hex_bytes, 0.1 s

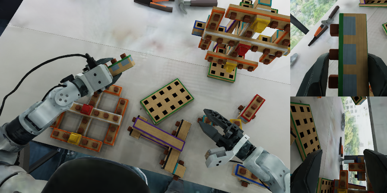R 158 542 160, -67 19 72, 1 -96 27, 55. L -87 525 305, 67 31 68, 47 52 -71, 43. Camera 687, 0 92 38, 100 0 0

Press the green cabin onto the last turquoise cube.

82F80E83C83E86173353681C85380979587589BFFF
